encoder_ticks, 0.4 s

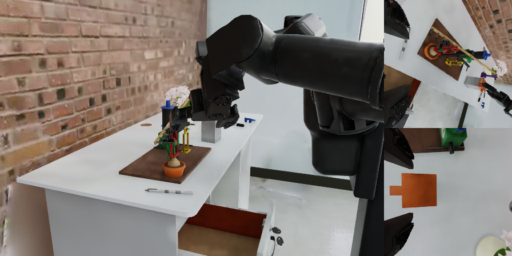R joints 10 -117 -17 -123 -163 30 -56, 428 -311 131, 40 -7 -91, -16 -99 0, 82. L joints 99 61 123 -144 87 37 -41, 305 238 210, 40 -68 -61, -86 -50 1, 82. Camera 55 958 423, 34 -90 -27, -94 -35 0
2167,720,1849,650,189,2392,1413,82,3177,2744,3445,411,3034,2469,1577,82

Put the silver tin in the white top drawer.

2196,719,1845,650,217,2380,1435,82,3177,2744,3445,411,3034,2469,1577,82
